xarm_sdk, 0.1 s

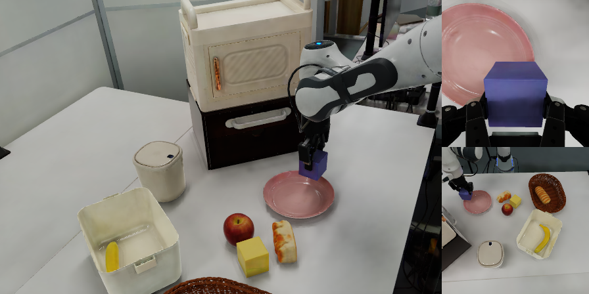R 522 -216 100, 0 0 -100, -6 -100 0, 60. Camera 156 702 832, 49 -66 -56, -83 -55 -8
arm.set_servo_cartesian([521.7, -215.7, 100.3, 179.7, 0.2, -3.5])
arm.set_gripper_position(567)

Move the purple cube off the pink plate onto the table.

arm.set_servo_cartesian([496.9, -252.7, 108.2, 180.1, -0.1, -2.3])
arm.set_gripper_position(188)
